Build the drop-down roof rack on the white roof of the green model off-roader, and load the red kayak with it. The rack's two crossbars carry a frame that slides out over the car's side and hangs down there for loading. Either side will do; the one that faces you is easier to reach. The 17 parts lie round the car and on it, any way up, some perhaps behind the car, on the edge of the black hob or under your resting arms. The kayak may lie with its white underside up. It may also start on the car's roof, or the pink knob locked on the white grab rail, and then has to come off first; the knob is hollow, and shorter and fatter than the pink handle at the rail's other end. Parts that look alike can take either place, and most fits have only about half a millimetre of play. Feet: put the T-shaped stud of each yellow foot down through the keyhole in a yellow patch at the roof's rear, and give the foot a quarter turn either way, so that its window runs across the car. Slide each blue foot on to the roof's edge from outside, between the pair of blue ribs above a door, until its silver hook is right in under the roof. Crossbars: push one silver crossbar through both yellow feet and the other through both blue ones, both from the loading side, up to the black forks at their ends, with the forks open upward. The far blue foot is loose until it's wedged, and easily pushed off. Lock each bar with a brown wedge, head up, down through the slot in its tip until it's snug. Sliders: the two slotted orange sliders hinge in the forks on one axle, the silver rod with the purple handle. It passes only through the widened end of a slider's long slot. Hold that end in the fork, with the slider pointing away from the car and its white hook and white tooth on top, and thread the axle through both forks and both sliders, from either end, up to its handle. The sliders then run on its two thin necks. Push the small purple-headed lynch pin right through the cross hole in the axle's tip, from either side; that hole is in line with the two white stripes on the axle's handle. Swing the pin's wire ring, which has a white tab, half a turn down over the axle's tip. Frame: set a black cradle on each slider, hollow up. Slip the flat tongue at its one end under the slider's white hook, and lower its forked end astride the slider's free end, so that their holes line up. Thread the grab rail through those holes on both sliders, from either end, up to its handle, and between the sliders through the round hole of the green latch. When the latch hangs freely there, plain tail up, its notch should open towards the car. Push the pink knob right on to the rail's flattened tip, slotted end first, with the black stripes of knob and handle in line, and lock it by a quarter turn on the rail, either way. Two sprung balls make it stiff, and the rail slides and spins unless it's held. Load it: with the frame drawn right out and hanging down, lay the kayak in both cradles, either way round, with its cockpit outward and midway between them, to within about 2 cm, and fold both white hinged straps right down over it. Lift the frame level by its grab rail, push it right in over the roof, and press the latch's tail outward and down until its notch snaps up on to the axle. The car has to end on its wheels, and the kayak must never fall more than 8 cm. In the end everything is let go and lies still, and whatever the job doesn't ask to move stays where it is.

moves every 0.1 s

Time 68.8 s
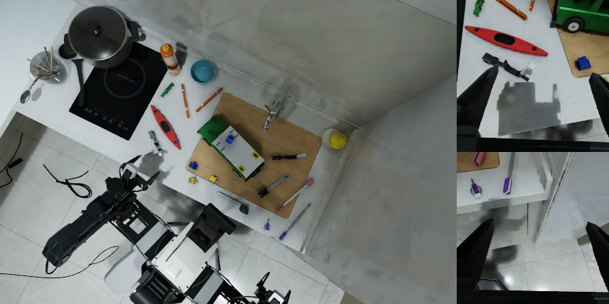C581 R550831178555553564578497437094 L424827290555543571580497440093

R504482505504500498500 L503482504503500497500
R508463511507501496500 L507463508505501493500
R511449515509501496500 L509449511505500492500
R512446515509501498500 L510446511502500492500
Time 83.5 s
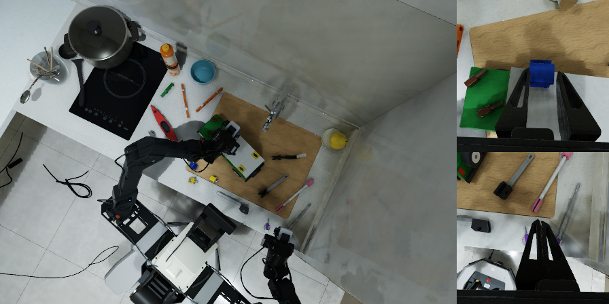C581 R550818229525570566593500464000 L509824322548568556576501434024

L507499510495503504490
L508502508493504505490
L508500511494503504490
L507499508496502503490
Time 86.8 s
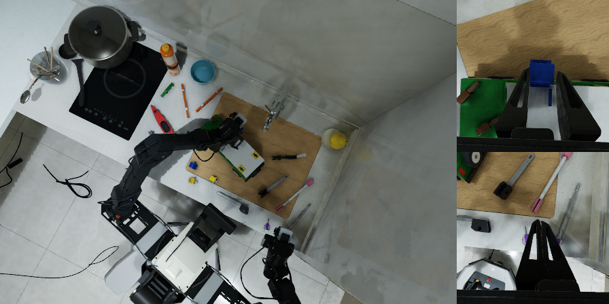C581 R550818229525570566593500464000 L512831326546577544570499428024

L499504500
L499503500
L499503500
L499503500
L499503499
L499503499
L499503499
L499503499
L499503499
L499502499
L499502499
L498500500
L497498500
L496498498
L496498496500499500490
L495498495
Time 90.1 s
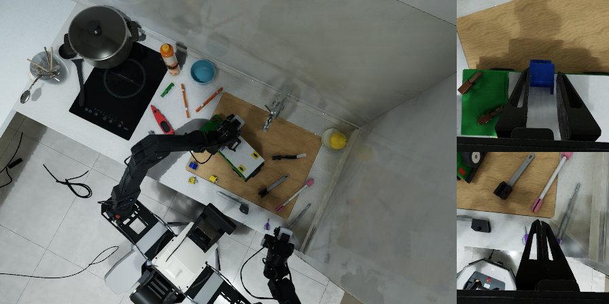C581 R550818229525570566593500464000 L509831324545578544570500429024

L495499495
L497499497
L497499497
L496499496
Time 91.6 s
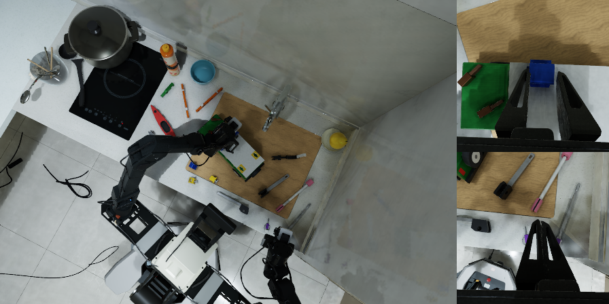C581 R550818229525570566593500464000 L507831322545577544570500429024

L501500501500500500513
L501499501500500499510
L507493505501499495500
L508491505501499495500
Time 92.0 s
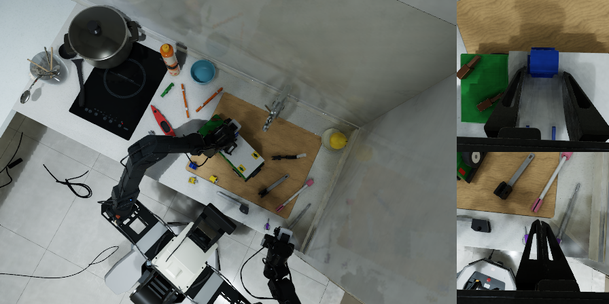C581 R550818229525570566593500464000 L505833321542580542569501428035

L508491506502499495500
L501484499501499496500
L493478492
L486471486498495498505
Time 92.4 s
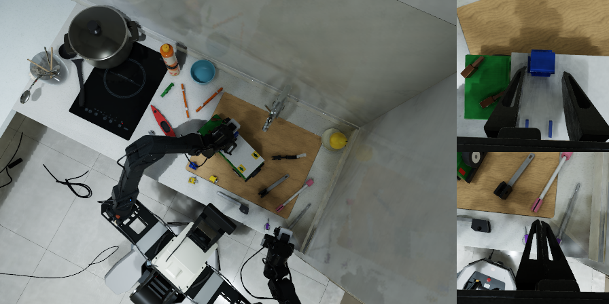C581 R550818229525570566593500464000 L504829320543579544572500430036

L481469484496490497505
L483479486494487496500
L485488490492485496500
L486497491492485498500
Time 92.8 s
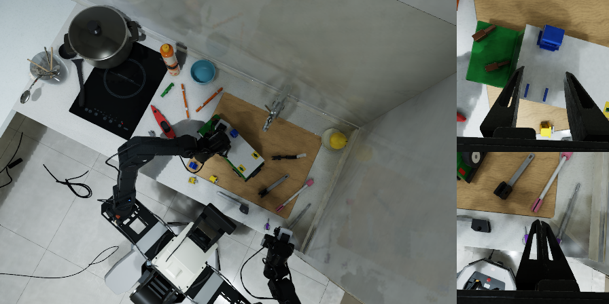C581 R550818229525570566593500464000 L497823315536582544584491447040

L487501491492485499500
L488504491492485499500
L489505491492485499500
L489506490492485499500
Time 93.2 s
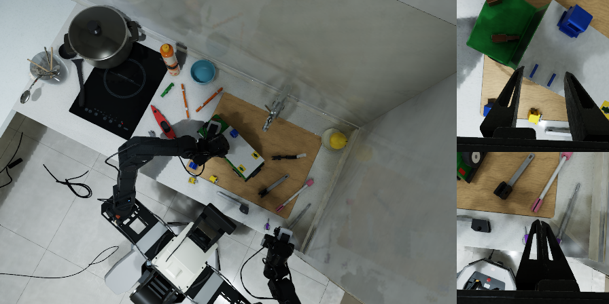C581 R550818229525570566593500464000 L492825311528586542593485467040

L489506490492485498500
L487507491492485499500
L485507492491485499500
L486508492491485499500
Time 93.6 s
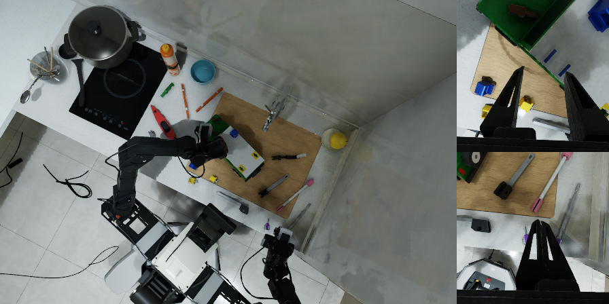C581 R550818229525570566593500464000 L486828308521591536598480492040

L486508492492484499500
L486509492492484499500
L485509492492485499500
L485509493492485499500
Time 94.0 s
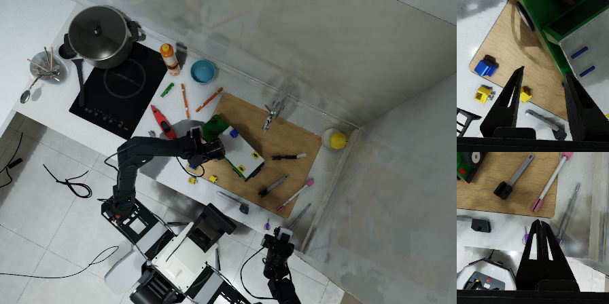C581 R550818229525570566593500464000 L480832304514595528596480521040

L486509492492484499500
L486509492492484499500
L486510492492484498500
L485510493492484498500
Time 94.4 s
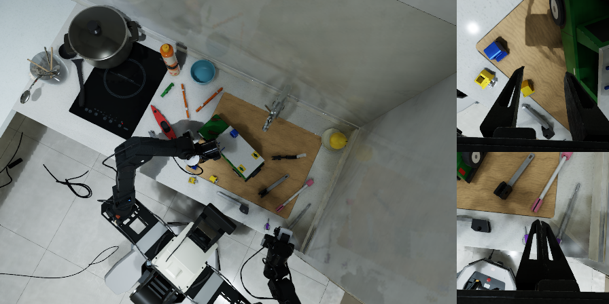C581 R550818229525570566593500464000 L474837300509598519588483545040

L486510493492484498500
L487511493492483498500
L487512493492483498500
L487512493492484498500
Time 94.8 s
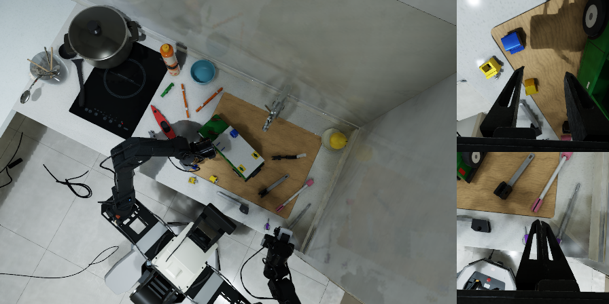C581 R550818229525570566593500464000 L468842296507599509574489567040

L487512494492484498500
L488512494493485498500
L489511495494487499500
L492509496495489499500
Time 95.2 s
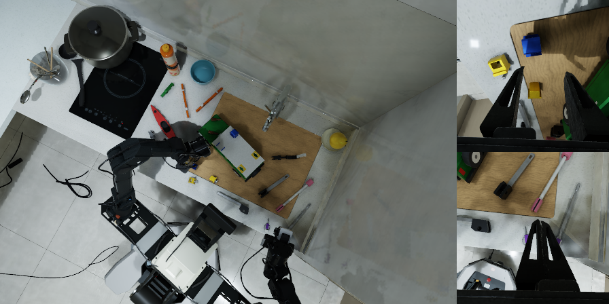C581 R550818229525570566593500464000 L463847294507600500559496581040

L495508498497492498500
L496507499498494498500
L497506499498495499500
L498505499498495499500
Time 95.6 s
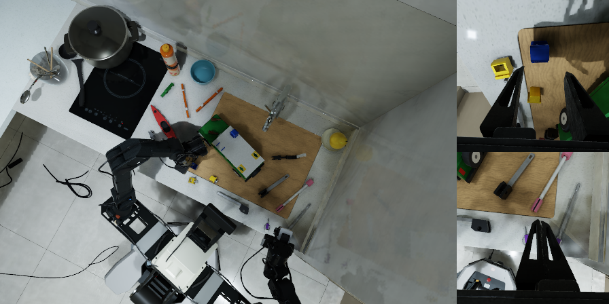C581 R550818229525570566593500464000 L462849293508600497552499585040

L498506499498495499500
L498506499498495499500
L499504499499497499500
hold
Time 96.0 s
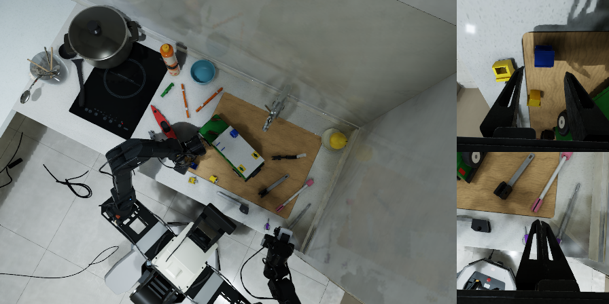C581 R550818229525570566593500464000 L460851292509599494548501588040

hold
L502500501
L502500501
hold
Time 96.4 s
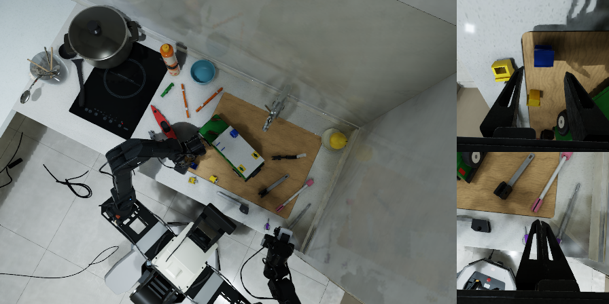C581 R550818229525570566593500464000 L461851292509599495547500588040

hold
hold
L502508500
L504515500500499500500
L503517499
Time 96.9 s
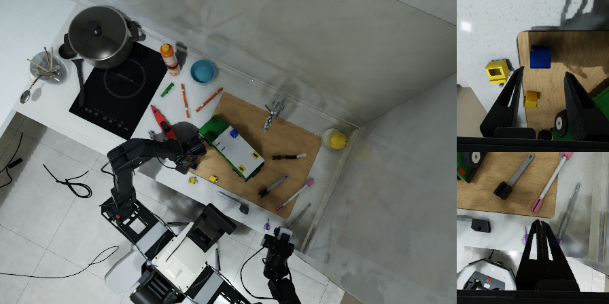C581 R550818229525570566593500464000 L462854293511599495546499589040

L500512499
L500510499
L501510499
L501510499
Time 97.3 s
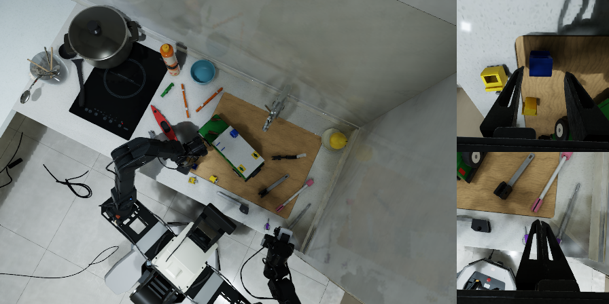C581 R550818229525570566593500464000 L462857292511599495546499589040

L500510499
L500507499
L499507499
L500508499
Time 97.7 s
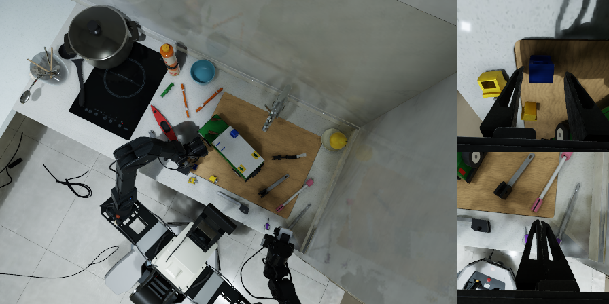C581 R550818229525570566593500464000 L463860292510599495545500589040

L500508499
L500505499500501501460
L499502499500501501460
L500501500500501500476
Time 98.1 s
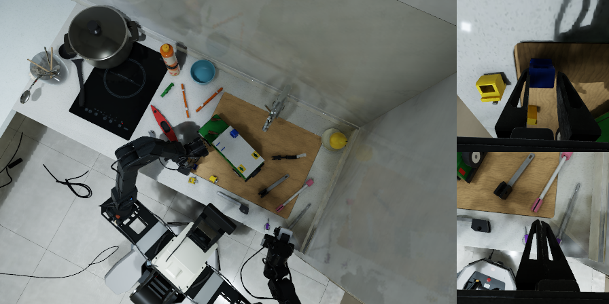C581 R550818229525570566593500464000 L463861292510599495546500589024

L500501500500500500477
L499501500500500501477
L500501500500500501477
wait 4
L500489500
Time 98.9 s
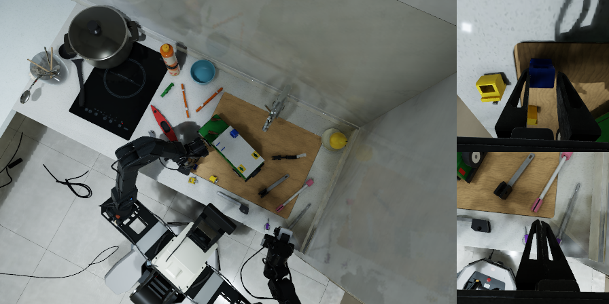C581 R550818229525570566593500464000 L462861292509599495546500589024

L501478501501500499490
L506473502503508498490
L510471505505515498490
L512477504505518498490
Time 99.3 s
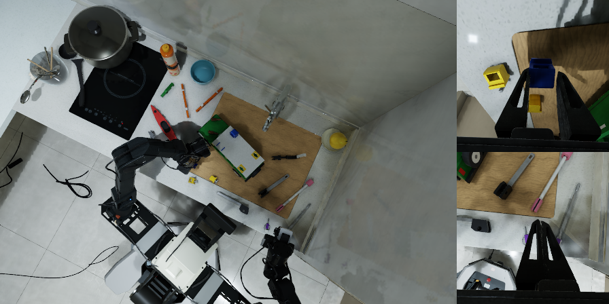C581 R550818229525570566593500464000 L464854293507600498558497581024

L511483503505517499490
L510486503505517500490
L511487503505518500490
L511487503504517499490
